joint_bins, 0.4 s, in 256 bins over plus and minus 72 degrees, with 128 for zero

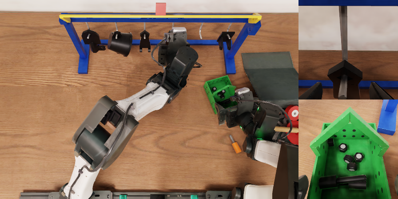R joints -12 90 16 37 -26 -18, 332 -256 60, 79 25 -56, 30 -95 1, 95. L joints -42 124 83 20 -40 -14, 512 -48 174, 96 1 -29, 1 -100 1, 50. Camera 42 35 898, 34 -1 -94, 0 -100 0

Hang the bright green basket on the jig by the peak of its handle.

130 142 128 142 130 129 255 122 114 114 125 123 124 134
